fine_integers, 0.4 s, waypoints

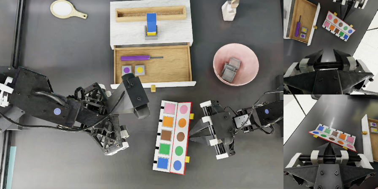R -97 -121 42, -22 79 -57, 96 27 1, 0. L -75 71 154, 8 -29 -95, -91 -42 5, 41. Camera -164 -9 804, 23 4 -97, 3 -100 -4
-9689,-12103,4209,-13673,-18214,-7245,0,-7471,7066,15426,24606,-15637,3324,4117

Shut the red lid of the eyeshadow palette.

-9460,-7756,6671,-15553,-19896,-5816,0,-7469,7047,15430,24614,-15637,3329,4226
